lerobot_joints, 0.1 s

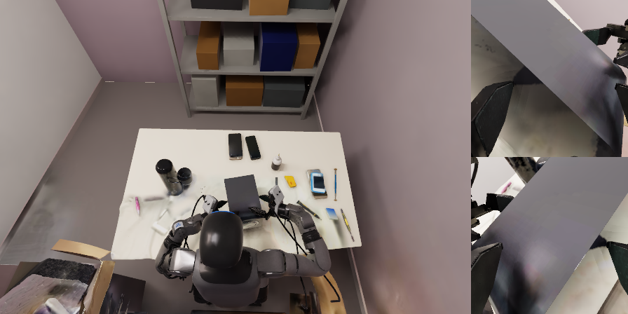R joints -11 -61 -1 -21 75 42 36, 245 -105 150, 36 86 -36, 72 -50 -48, 82. L joints -13 34 -4 -46 -83 56 18, 224 -3 147, 51 -81 -29, -64 -58 50, 82. Camera -111 -33 1180, 48 1 -88, 2 -100 0
{"right_j1.pos": -11.2, "right_j2.pos": -60.9, "right_j3.pos": -1.3, "right_j4.pos": -20.5, "right_j5.pos": 74.8, "right_j6.pos": 42.4, "right_j7.pos": 35.7, "right_grip.pos": 100, "left_j1.pos": -12.6, "left_j2.pos": 33.9, "left_j3.pos": -4.0, "left_j4.pos": -45.8, "left_j5.pos": -82.8, "left_j6.pos": 56.0, "left_j7.pos": 18.1, "left_grip.pos": 100}

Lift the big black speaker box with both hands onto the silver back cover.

{"right_j1.pos": -11.0, "right_j2.pos": -61.2, "right_j3.pos": -1.7, "right_j4.pos": -19.8, "right_j5.pos": 74.4, "right_j6.pos": 42.4, "right_j7.pos": 35.7, "right_grip.pos": 100, "left_j1.pos": -12.0, "left_j2.pos": 34.2, "left_j3.pos": -3.3, "left_j4.pos": -46.2, "left_j5.pos": -82.8, "left_j6.pos": 55.9, "left_j7.pos": 18.6, "left_grip.pos": 100}
